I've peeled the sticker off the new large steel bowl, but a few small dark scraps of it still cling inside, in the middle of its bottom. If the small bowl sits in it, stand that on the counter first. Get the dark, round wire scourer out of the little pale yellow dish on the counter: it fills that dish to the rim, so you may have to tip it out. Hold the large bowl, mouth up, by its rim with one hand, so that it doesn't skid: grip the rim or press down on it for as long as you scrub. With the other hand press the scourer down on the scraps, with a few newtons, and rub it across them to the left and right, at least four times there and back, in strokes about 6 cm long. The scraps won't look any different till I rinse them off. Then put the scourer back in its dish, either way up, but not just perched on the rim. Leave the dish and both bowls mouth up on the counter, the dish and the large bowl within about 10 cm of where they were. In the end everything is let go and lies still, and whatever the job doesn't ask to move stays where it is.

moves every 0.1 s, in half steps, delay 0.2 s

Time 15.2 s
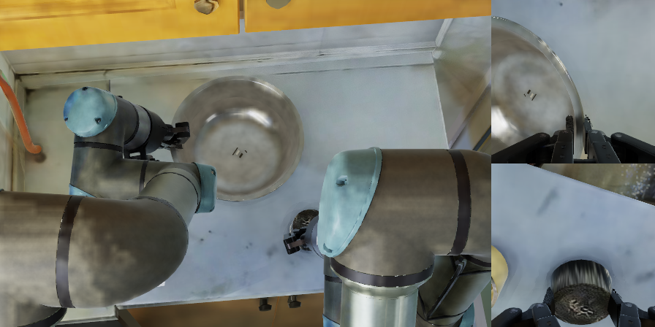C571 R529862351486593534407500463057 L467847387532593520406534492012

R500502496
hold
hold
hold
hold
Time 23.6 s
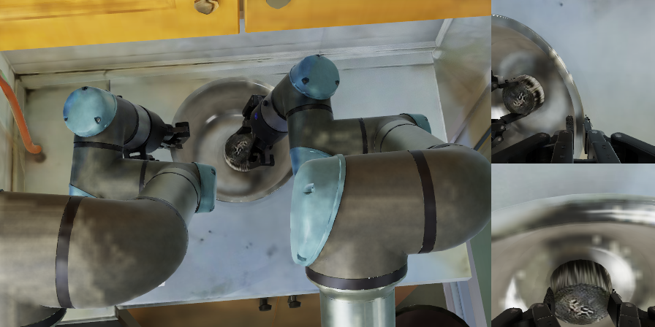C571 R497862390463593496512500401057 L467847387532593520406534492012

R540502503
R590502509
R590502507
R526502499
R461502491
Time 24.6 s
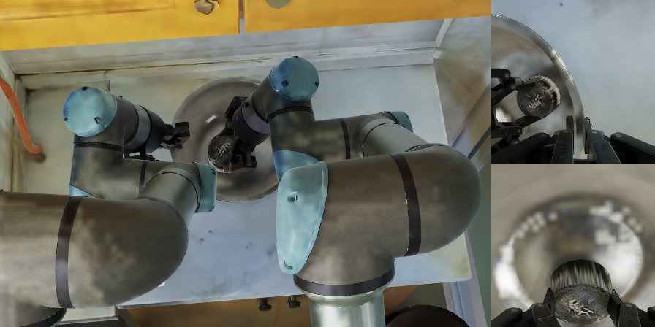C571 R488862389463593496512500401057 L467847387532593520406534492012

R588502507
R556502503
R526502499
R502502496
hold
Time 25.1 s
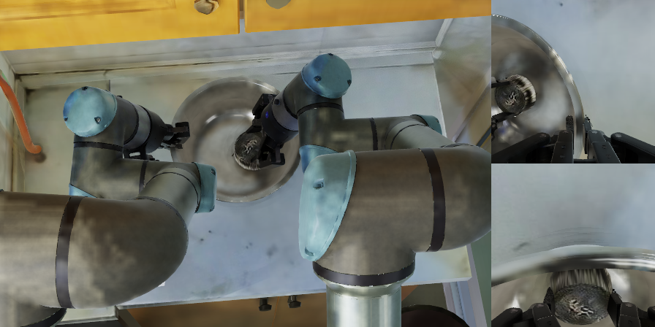C571 R502862391462593496512501401057 L467847387532593520406534492012

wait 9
R502486498
R502472498
R500436498
R500410500
R502394498500502500490 L500500500500500500514
R502396498500504500490 L500498500500500500507
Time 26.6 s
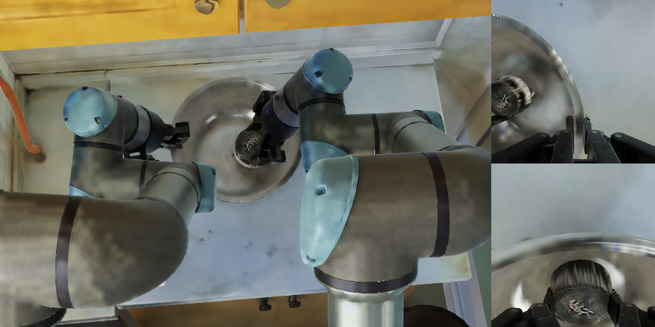C571 R502855390463593495512500401057 L467847387532593520406534492012

R509414489500516500490 L500498500500500500526
R517430480500528500490 L500498500500500500517
R528458465500548500490 L493482495498500500519
R533474458500560500490 L487464492498500500506
R540490448500570500490 L479444487500500500513
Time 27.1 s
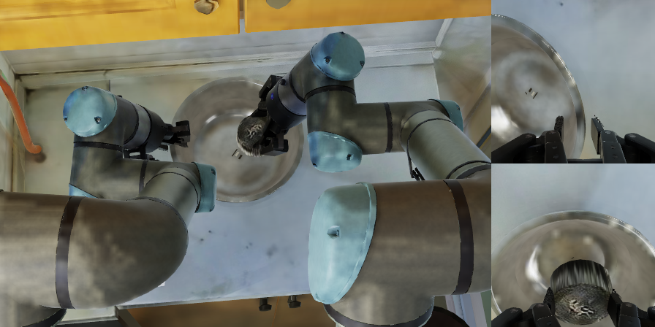C571 R504836388462593500500500400057 L467847387532593520406534492036

R543494447500572500490 L480440485500500500511
R545496445500574500490 L476434485500500500530
R543496447500576500490 L476432485500500500519
R543496445502576500490 L478436485500500500536
R545498445502574500490 L481444488500500500523
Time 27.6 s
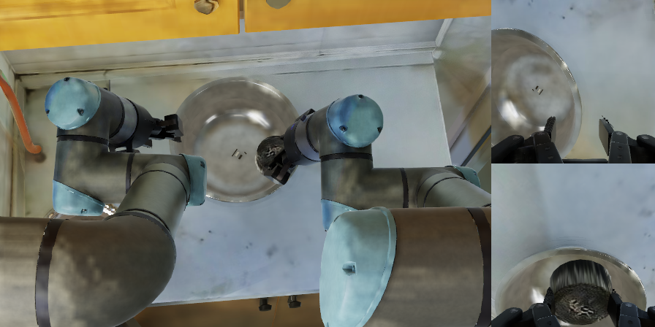C571 R513834376468593520447500415057 L463834385532593520406534492058

R543498443500574500490 L487462490500500500518
R543498445500574500490 L491476493500500500505
R547506447500568500490 L497492496
R552516450500560500490 L498496500
R557536459500544500490 L498500500
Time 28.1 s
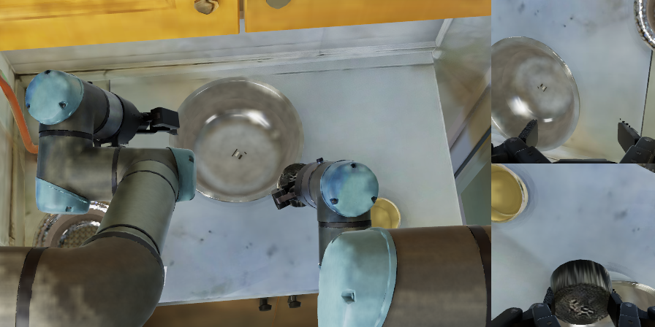C571 R522834364483593533411500455057 L459824383532593520406534493088

R563550463500532500490
R557556475500516500490
R551554480500508500490
R533540490
R523526493
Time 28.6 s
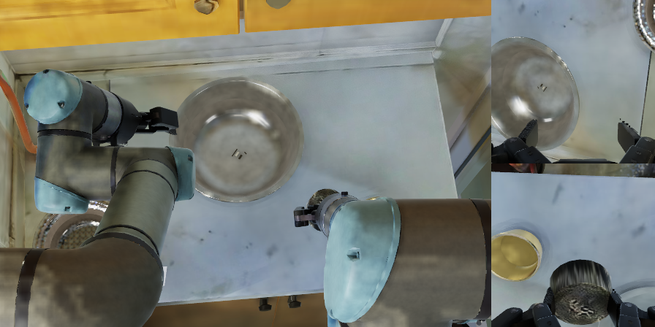C571 R536843355496593537401500488057 L459824382532593520406534493088

R508510497
R504504497
hold
hold
hold
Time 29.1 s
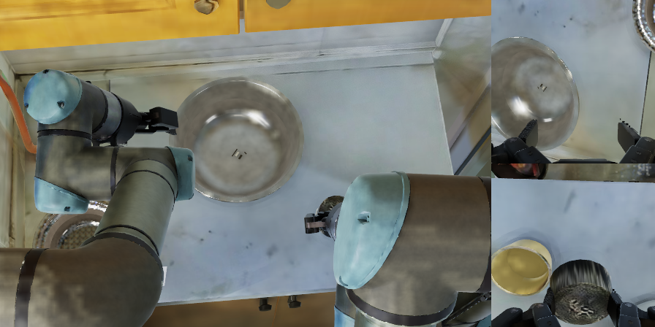C571 R540848353496593537401500488056 L459824382532593520406534492088

hold
R510500501
R518500502
R542500505
R558502507
R571504509
R571504509
R562508505
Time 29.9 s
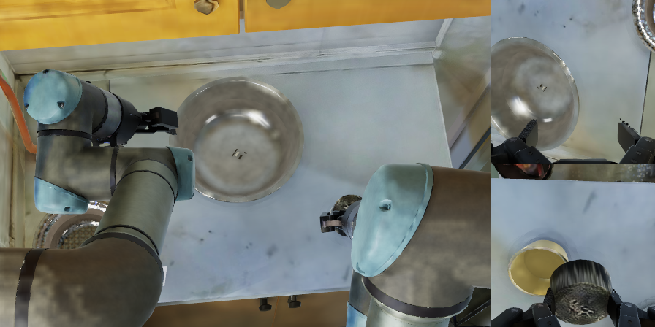C571 R549848354496593538401500488056 L459824382532593520406534492088

R550512504
R526522501
R512526501
R502530500
R500528500
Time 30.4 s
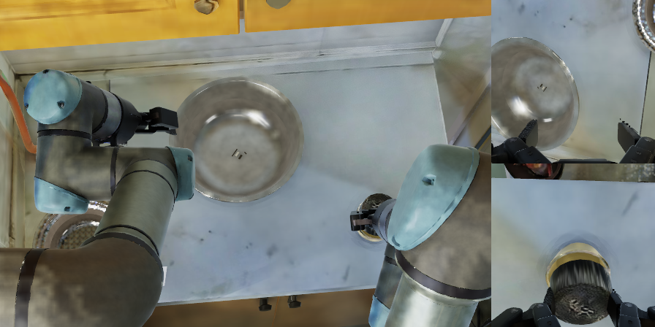C571 R560851356496593537401500488056 L459824382532593520406534492088

R500524500
R500518502
R500508502500500500521
R500502502500500500521
R500494500500500500521
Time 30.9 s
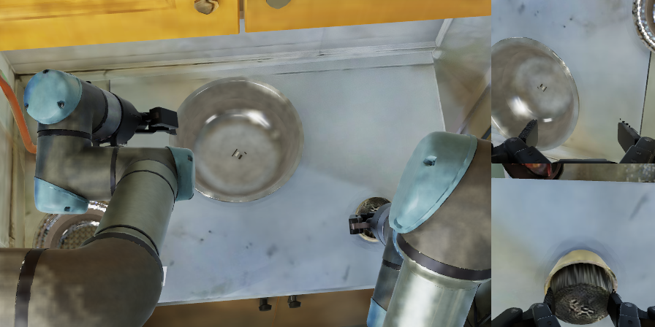C571 R560856356496593537401500488056 L459824382532593520406534492088

R500488500500500500515
R500476502
R500468504
R500472504500500500476
R498480502500500500476
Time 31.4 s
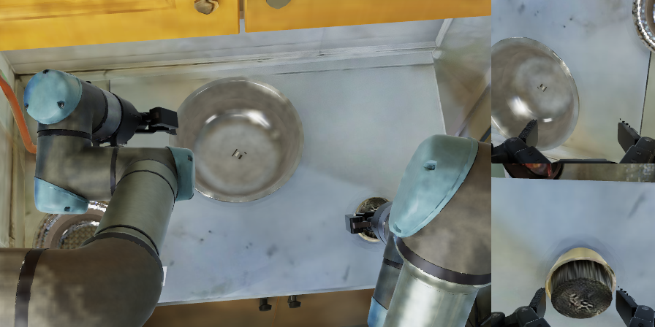C571 R560854356496593537401500488077 L459824382532593520406534492088

R498494502500500500460
R500500502500500500473
R500512500500500500480
R500518500500500500494
R500522500
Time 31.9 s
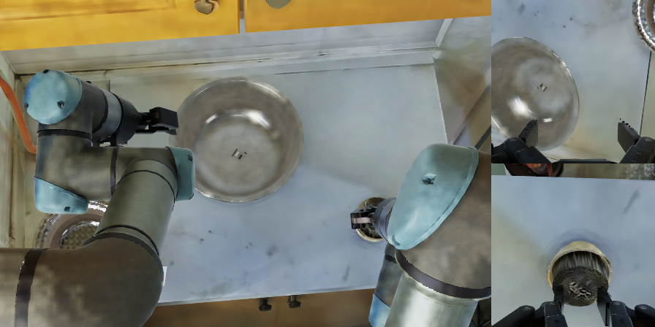C571 R560850356496593537401500488037 L459824382532593520406534492088

R500522502
R500518500
R500514500
R500494500
R500480500
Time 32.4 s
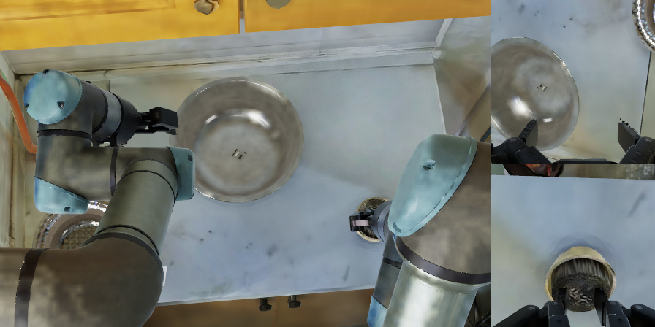C571 R560855356496593537401500488034 L459824382532593520406534492088

R501450494500500500506
R501434488500500500506
R502414482500500500531
R503410476500500500525
R503416474500500500540
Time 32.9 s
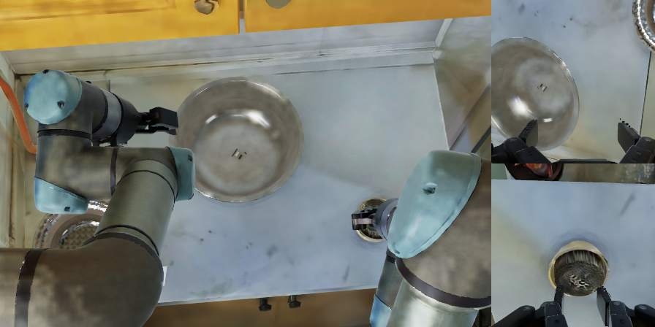C571 R560848355496593537401500488039 L459824382532593520406534492088

R503426476500500500535
R502450484500500500523
R501468490500500500511
R500490496
R500494498
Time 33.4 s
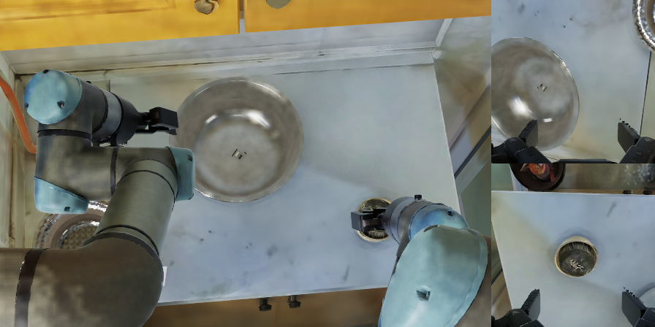C571 R561830350496593537401500488088 L459824382532593520406534492088

hold
hold
hold
hold
hold
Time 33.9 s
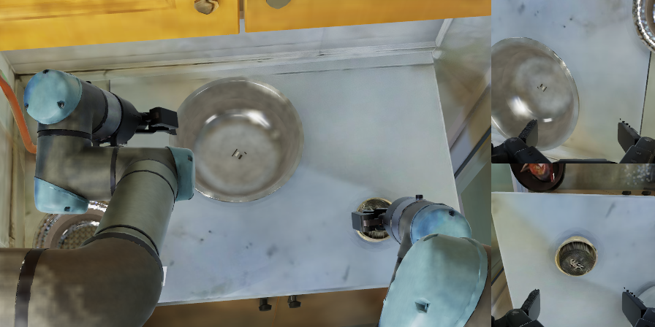C571 R561828349496593537401500488088 L459824382532593520406534492088

hold
hold
hold
hold
hold
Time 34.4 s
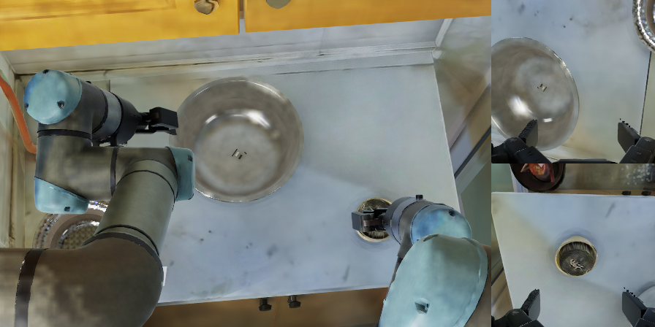C571 R561828349496593537401500488088 L459824382532593520406534492088

hold
hold
hold
hold
hold
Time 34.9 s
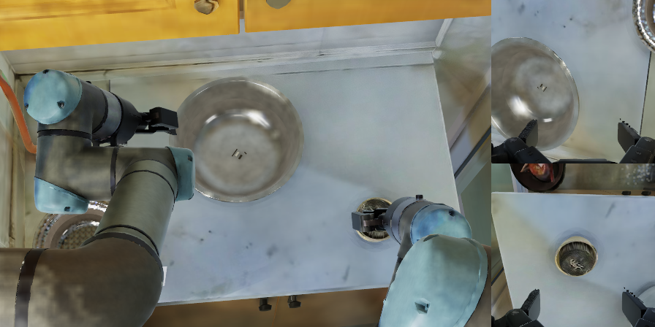C571 R561828349496593537401500488088 L459824382532593520406534492088

done
